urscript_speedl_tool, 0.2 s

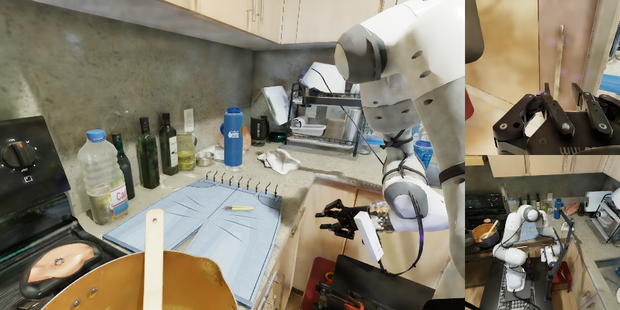R 321 489 667, -69 48 54, -42 -87 24, 40. Camera 432, 0 34 94, 100 -1 0

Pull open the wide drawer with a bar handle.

speedl(in_tool([0.000, 0.006, -0.002, -0.03, 0.00, -0.01]), a=5)
rq_move(137)
